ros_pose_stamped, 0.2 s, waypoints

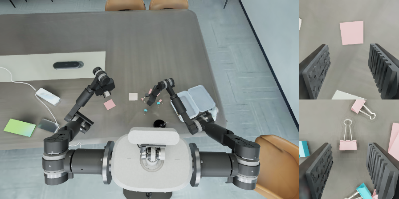R 548 11 59, 10 26 -96, 95 -32 1, 34. L 518 324 192, 0 0 -100, -52 86 0, 40. Camera -109 20 1345, 46 -1 -89, 2 -100 2
right_pose: {position: {x: 0.5479, y: 0.0110, z: 0.0592}, orientation: {x: -0.805, y: -0.576, z: -0.117, w: 0.079}}
right_gripper: {position: 0.0339}
left_pose: {position: {x: 0.5181, y: 0.3241, z: 0.1916}, orientation: {x: 0.269, y: -0.963, z: 0.001, w: 0.002}}
left_gripper: {position: 0.0400}

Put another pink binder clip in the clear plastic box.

right_pose: {position: {x: 0.5428, y: 0.0158, z: 0.0292}, orientation: {x: -0.805, y: -0.576, z: -0.115, w: 0.080}}
right_gripper: {position: 0.0330}
left_pose: {position: {x: 0.5185, y: 0.3249, z: 0.1912}, orientation: {x: 0.267, y: -0.964, z: 0.003, w: -0.002}}
left_gripper: {position: 0.0397}
